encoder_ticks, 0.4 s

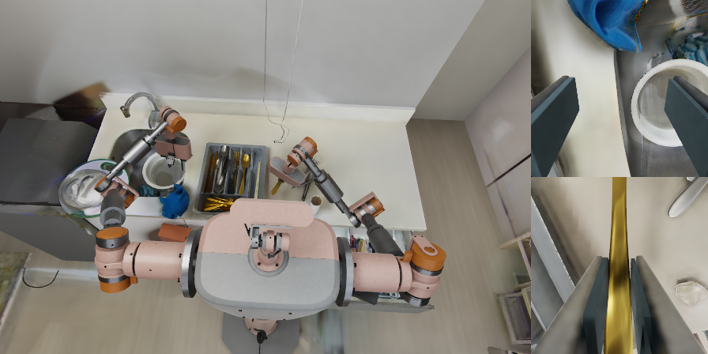R joints 145 -96 -131 -82 28 112 77, 456 -51 127, 26 9 -96, -45 -87 -20, 12. L joints -134 -64 136 -90 -52 114 144, 496 405 130, -17 6 -98, 14 99 4, 51. Camera -189 10 1293, 49 1 -87, 5 -100 2
3702,955,558,1113,2362,3325,2927,12,523,1318,3597,1028,1454,3346,3691,51

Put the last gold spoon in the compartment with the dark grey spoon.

3765,855,514,1333,2410,3144,2752,0,523,1318,3597,1028,1454,3346,3691,50
